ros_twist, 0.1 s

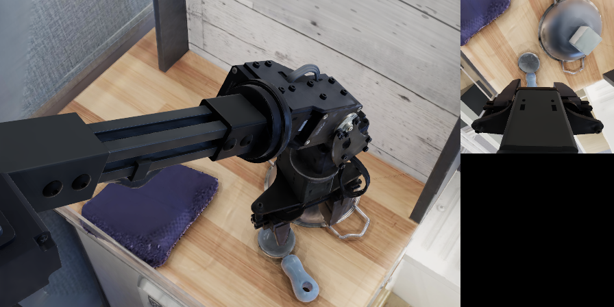R 284 -71 76, -1 0 -100, 87 -48 -1, 45. Camera 35 -177 576, 44 33 -83, 60 -80 0

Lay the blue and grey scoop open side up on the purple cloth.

twist: {linear: {x: -0.030, y: -0.012, z: -0.079}, angular: {x: 0.02, y: 0.05, z: 0.04}}
gripper: {position: 0.045}
